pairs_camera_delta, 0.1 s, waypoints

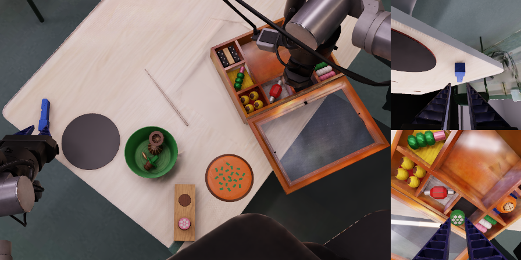R 234 -121 1092, -1 27 96, 44 -87 24, 25. L -355 -2 1097, 0 -40 92, -100 -1 -1, 29. Camera 1105, 0 -27 -96

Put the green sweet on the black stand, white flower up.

R: position x=+18 y=-8 z=+8 rotation rx=+0.2 ry=+1.3 rz=+3.4 grip=-25 | L: position x=+0 y=+0 z=-1 rotation rx=+0.0 ry=+0.1 rz=+0.0 grip=-1
